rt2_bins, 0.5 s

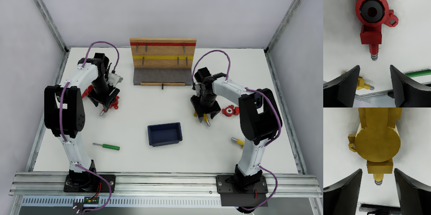R 294 -185 28, 5 3 -100, 33 -94 -1, 54. L 328 290 68, 1 -1 -100, -50 -87 1, 54. Camera -174 16 938, 50 0 -87, 1 -100 0

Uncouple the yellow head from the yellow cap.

0 127 128 128 128 128 128 102 128 128 128 128 128 128 103
